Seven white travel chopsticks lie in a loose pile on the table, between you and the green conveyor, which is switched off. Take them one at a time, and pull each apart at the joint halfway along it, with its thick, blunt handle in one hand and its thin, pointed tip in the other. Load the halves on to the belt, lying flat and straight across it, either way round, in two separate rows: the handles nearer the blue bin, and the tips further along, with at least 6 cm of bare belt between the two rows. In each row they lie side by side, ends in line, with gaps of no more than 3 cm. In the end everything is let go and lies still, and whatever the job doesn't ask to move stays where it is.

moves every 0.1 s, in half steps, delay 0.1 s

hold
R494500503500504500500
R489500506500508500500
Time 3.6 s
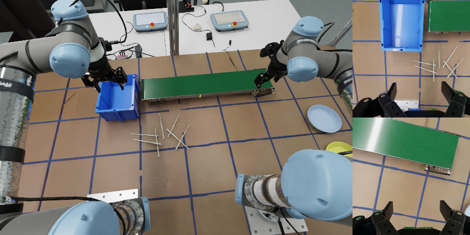C562 R605676384506599509595491531088 L434647358500600500599500512087

R482500510500514503500
R473500513500518503500
R466500518500524503500
R457502519500530503500
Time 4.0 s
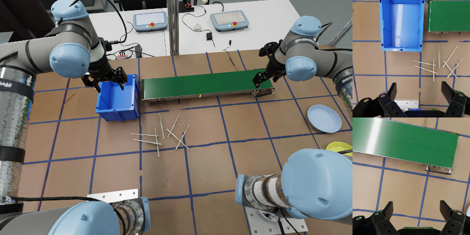C562 R603676385506599508596492526088 L434647358500600500599500512087

R448502522501536504500
R441502527500540506500
R433502530500546506500
R426504531500550506500
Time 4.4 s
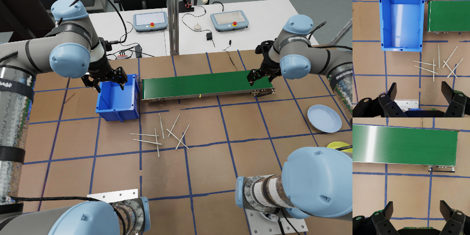C562 R597677388506600507599494511088 L434647358500600500599500512087

R417504531500554506500
R410506530500556506500
R404506530500560506500
R400508529499562507500
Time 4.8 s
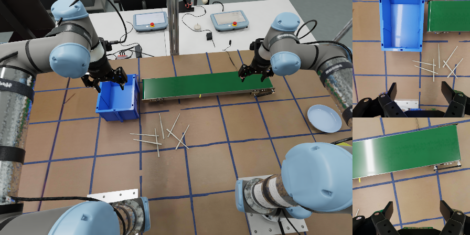C562 R587677392505600506599496488088 L434647358500600500599500512087

R394510526499564507500
R390510525499566507500
R384512522497568506500
R380514521497568506500
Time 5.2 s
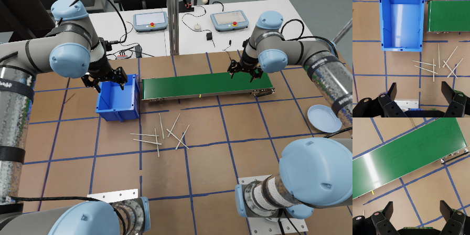C562 R574679395503600505592499462088 L434647358500600500599500512087

R377514518499570504500
R376516514499570504500
R376516511499570504500
R376516508499568504500
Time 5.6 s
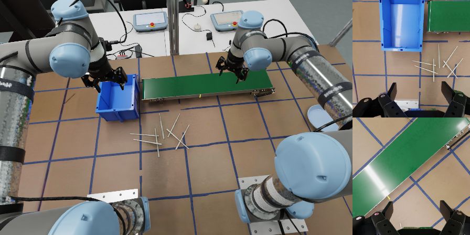C562 R562680397503600503580500440088 L434647358500600500599500512087

R377518504499566504500
R377518501499566504500
R378518497497564503500
R383518495497562503500
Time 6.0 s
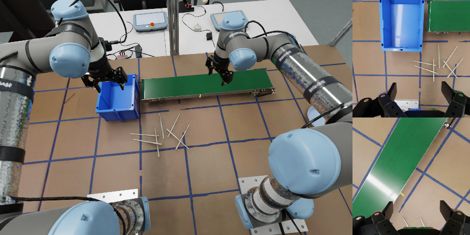C562 R545683397501600502557501418088 L434647358500600500599500512087

R387518491497558503500
R394518489499556501500
R399518486499552501500
R406516488499548501500
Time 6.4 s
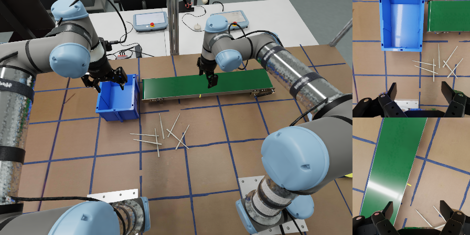C562 R532685396501600501536500407088 L434647358500600500599500512087

R413516486499544501500
R423514487499540501500
R432512487500534500500
R445510488500528500500
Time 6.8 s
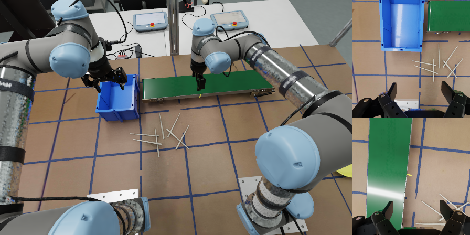C562 R522687395500600500518500402088 L434647358500600500599500512087

R456508491500522500500
R467506494500516500500
R479504496500510500500
R487502499
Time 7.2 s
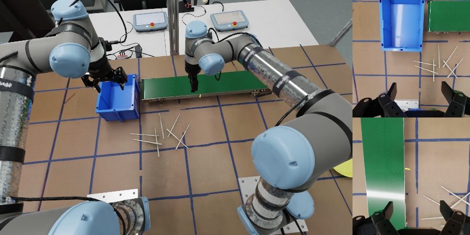C562 R517688394500600500510500401088 L434647358500600500599500512087

R493500499
hold
hold
hold
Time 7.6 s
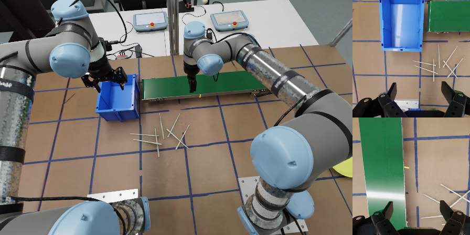C562 R516688393500600500508500400088 L434647358500600500599500512087

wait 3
L501502501
L503512503500506500500
L509524505500516500500
L513542510501526499500
L519560512501538499500
L523578514500548497500
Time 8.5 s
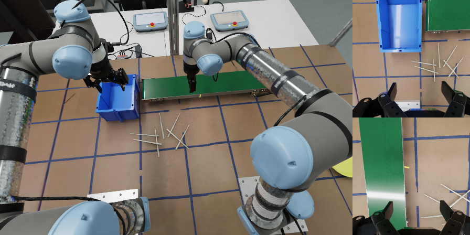C562 R516688393500600500508500400088 L435650358500600500600500507087

L530594512500558497500
L536610512500566497500
L541622509501574496500
L547634503501582496500
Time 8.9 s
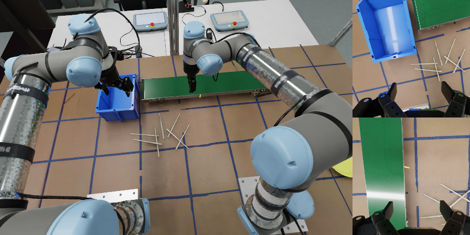C562 R516688393500600500508500400088 L438660360501600500599499485087

L549642498501588496500
L552650489501592496500
L555654481504596496500
L557656472504598496500
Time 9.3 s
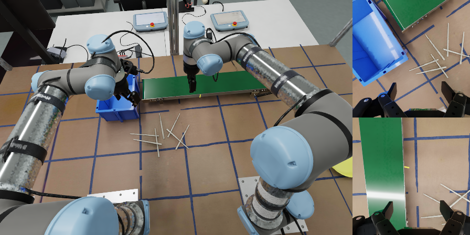C562 R516688393500600500508500400088 L444677360503600500587497451087

L557656463504600496500
L557654455504600496500
L557650447504600496500
L555644439504598496500
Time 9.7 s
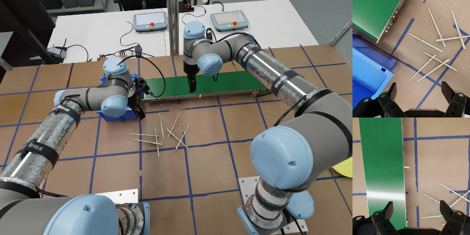C562 R516688393500600500508500400088 L451698355505600500556497417087

L552636434504596496500
L548626430503592497500
L544616428503586497500
L540604430503580497500
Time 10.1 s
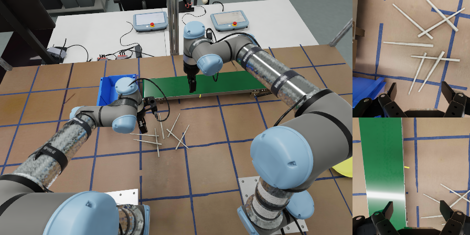C562 R516688393500600500508500400088 L457714348506600499520498402087

L534590433503572497500
L530578437503564497500
L524564446503554497500
L519550454503542497500
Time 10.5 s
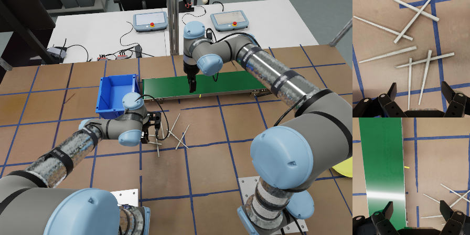C562 R516688393500600500508500400088 L461724341507600498494499400087

L513536466501530499500
L509522479501520499500
L507514487500512500500
L504508493500506500500
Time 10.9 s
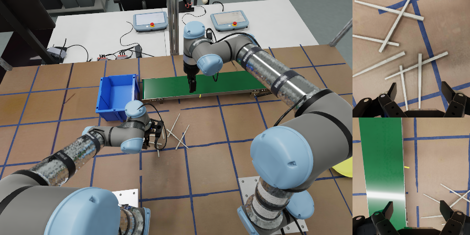C562 R516688393500600500508500400088 L463728336507600498479500402087

L501504496
hold
hold
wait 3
R500500500500500500460 L500506500500500500460
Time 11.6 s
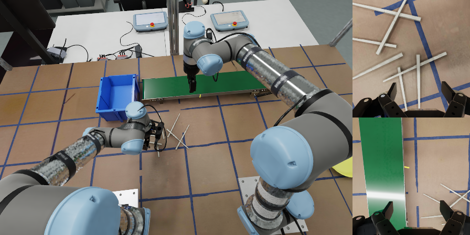C562 R516688393500600500508500400088 L463729335507600498477500403087

R500500500500500500460 L500512500500500500460
R500500500500500500460 L501516499500500500460
L501520499
R500500500500500500460 L501520499500500500460
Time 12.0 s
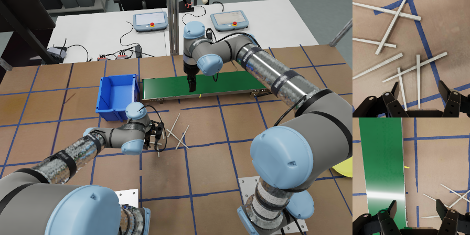C562 R516688393500600500508500400062 L463730335507600498477500403062

R500500500500500500468 L501520499500500500460
R500500500500500500482 L501518499500500500470
R500500500500500500482 L501516499500500500469
R500500500500500500490 L501514499500500500474
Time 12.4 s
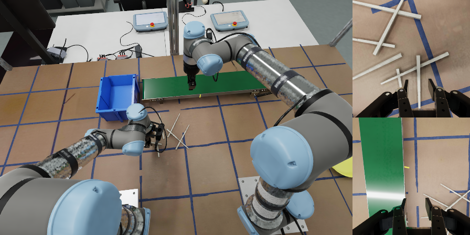C562 R516688393500600500508500400036 L463732335507600498477500403036

L501514499500500500487
L501512499
L501512499
L501510499
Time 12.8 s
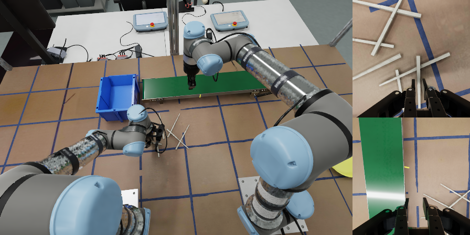C562 R516688393500600500508500400030 L463734335507600498477500403017

L501510499
L501508499
L501508499
L501508499
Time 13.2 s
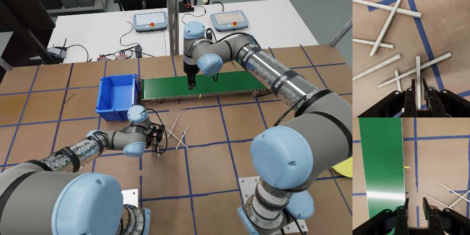C562 R516688393500600500508500400030 L464735335507600498477500403017

L501508499
L500508500
L500508500
L500508500
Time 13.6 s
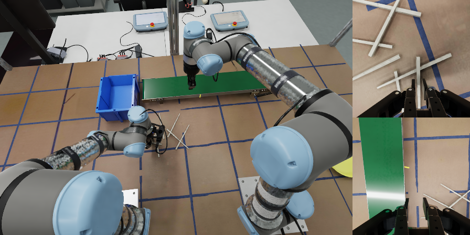C562 R516688393500600500508500400030 L464736335507600498477500403017

L500508500
L500506500
L500504500
hold
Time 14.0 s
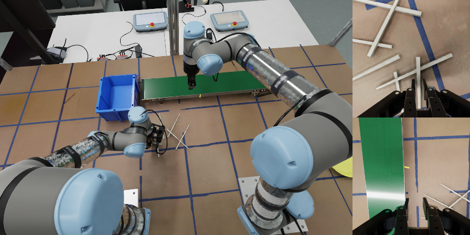C562 R516688393500600500508500400030 L464737335507600498477500403017

hold
hold
L500502500500500500483
L500500500500500500483
L500500500500500500483
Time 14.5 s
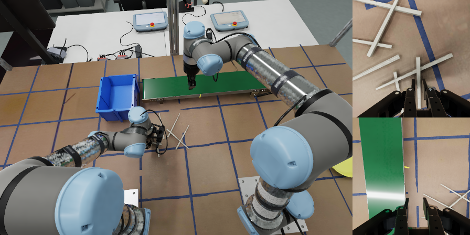C562 R516688393500600500508500400030 L464737335507600498477500403017

hold
L500500500500500500492
L500500500500500500494
L500478500500496500494
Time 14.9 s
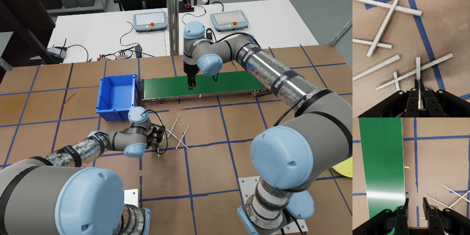C562 R516688393500600500508500400030 L464737335507600498477500403006

L500456503500494500494
L506446511500478500494
L510444524501462501494
L516450532500448503494
L518458536500440503494
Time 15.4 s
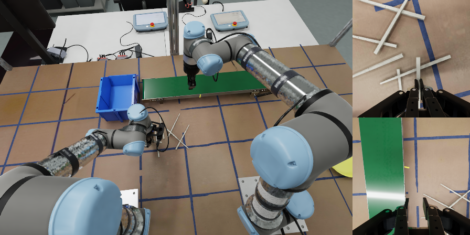C562 R516688393500600500508500400030 L464732336507600499485500401006

L521462539500434503494
L521466539500432503494
L522468541500432503494
L522470541500430503494
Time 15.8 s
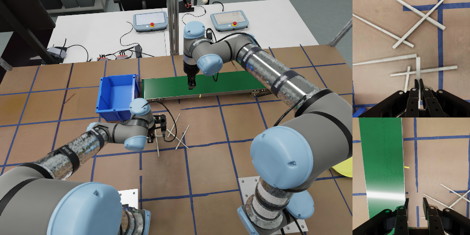C562 R516688393500600500508500400030 L467727341506600501515500401006

L522472541500430503494
L522472541500430503494
L521472539500430503494
L521472539499432504494
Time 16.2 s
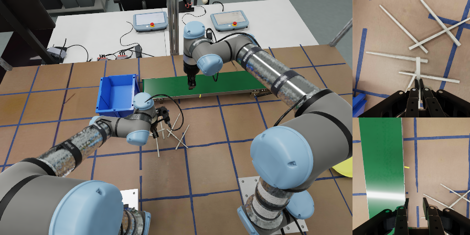C562 R516688393500600500508500400030 L469724346504600502543500410006

L521470539497432503494
L522470541497432503494
L522470541499430501494
L522472541499430501494
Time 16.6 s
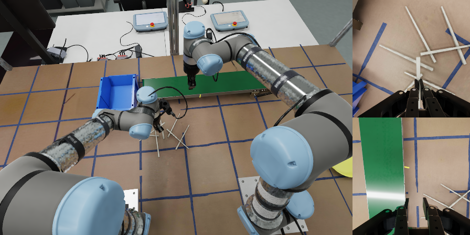C562 R516688393500600500508500400030 L471721350503600502564500423006

L522472541499430501494
L521472539499430501494
L521472539497430503494
L521470539497430503494
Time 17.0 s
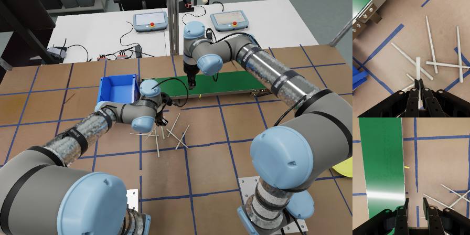C562 R516688393500600500508500400030 L474717355501600502585500448006

L521470539496430501494
L522470541497430500494
L522470541497430500494
L522472541497432500494
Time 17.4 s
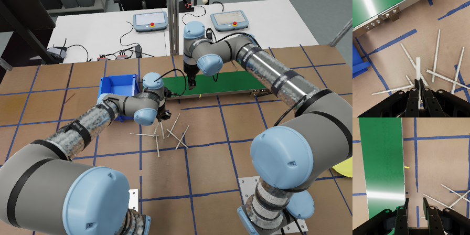C562 R516688393500600500508500400030 L476714360500600501597500475006

L522472541497430500494
L522472541500430500494
L522470541500430500494
L523470539500430500494
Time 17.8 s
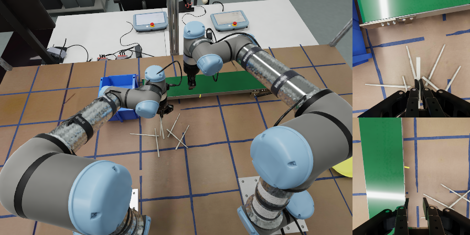C562 R516688393500600500508500400030 L479711364500600500600500500006

L523470539500430500494
L523472539500432500494
L522472541500432500494
L522472541500432500494
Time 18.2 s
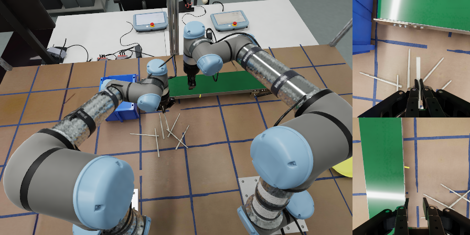C562 R516688393500600500508500400030 L481707369500600500595500533006

L522472541500430500494
L522470541500430500494
L523470539500430500494
L523470539500430500494
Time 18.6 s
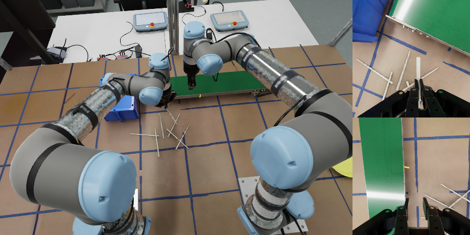C562 R516688393500600500508500400030 L484704374500600500581500558006

L522472538500430500494
L522472538500430500494
L521472539500430500494
L522472541500432500494
